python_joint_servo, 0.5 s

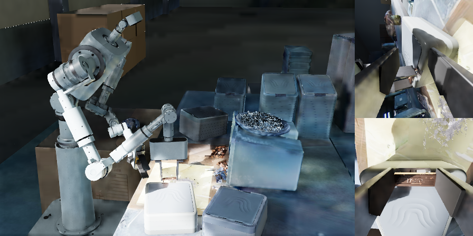R joints 159 -75 -98 -103 23 128 -84, 383 -323 117, 1 2 -100, 99 15 1, 59. L joints -106 -115 159 -79 45 25 76, 276 -310 125, 47 -81 -35, -18 30 -94, 43. Camera 570 -1774 921, -10 93 -34, 99 10 0
right.servo_j([2.775, -1.301, -1.705, -1.801, 0.409, 2.233, -1.468])
right.gripper.move(0.059)
left.servo_j([-1.853, -2.012, 2.778, -1.386, 0.782, 0.436, 1.320])
left.gripper.move(0.043)

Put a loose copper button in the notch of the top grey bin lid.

right.servo_j([2.746, -1.334, -1.679, -1.785, 0.344, 2.212, -1.518])
right.gripper.move(0.056)
left.servo_j([-1.846, -2.014, 2.784, -1.393, 0.781, 0.442, 1.318])
left.gripper.move(0.044)
